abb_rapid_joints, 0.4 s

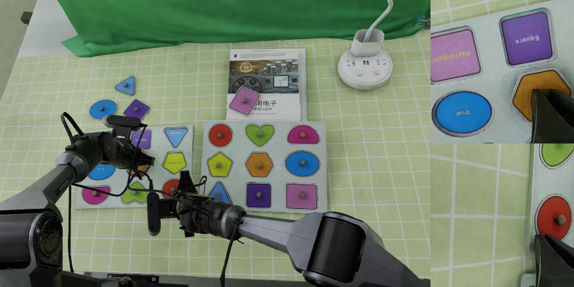R joints 71 128 -93 -22 36 -13, 219 186 20, 33 33 -88, 92 9 38, 4. L joints 4 92 -46 0 32 13, 316 316 34, 26 0 -96, -15 -99 -4, 12. Camera 1 -5 837, 41 13 -90, 6 -99 -12
T_ROB_R: MoveAbsJ [70.9,128.3,-93.2,-22.1,35.7,-13.2], vmax, fine, tool0;
T_ROB_R: g_MoveTo 4.0;
T_ROB_L: MoveAbsJ [3.6,92.4,-46.4,0.2,31.9,13.2], vmax, fine, tool0;
T_ROB_L: g_MoveTo 11.9;

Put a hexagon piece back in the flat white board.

T_ROB_R: MoveAbsJ [70.9,129.1,-93.5,-21.6,36.7,-13.4], vmax, fine, tool0;
T_ROB_R: g_MoveTo 4.3;
T_ROB_L: MoveAbsJ [4.0,94.0,-44.8,0.1,28.5,13.5], vmax, fine, tool0;
T_ROB_L: g_MoveTo 7.6;
